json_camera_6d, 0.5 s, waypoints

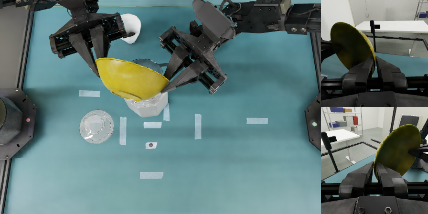R 6 -38 559, -72 69 -6, -69 -70 18, 3. L -123 -72 571, 30 94 -18, -95 31 1, 2. Camera 779, -4 -28 -96
{"right": {"position": [0.006, -0.038, 0.559], "rotation": [-0.079, -0.173, -0.982, -0.691, -0.701, 0.179], "gripper": 0.003}, "left": {"position": [-0.123, -0.072, 0.571], "rotation": [-0.068, -0.172, -0.983, -0.951, 0.310, 0.012], "gripper": 0.002}}

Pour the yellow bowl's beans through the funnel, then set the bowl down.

{"right": {"position": [0.009, -0.044, 0.563], "rotation": [-0.044, -0.305, -0.951, -0.683, -0.686, 0.252], "gripper": 0.000}, "left": {"position": [-0.117, -0.077, 0.571], "rotation": [-0.035, -0.314, -0.949, -0.954, 0.294, -0.062], "gripper": 0.000}}
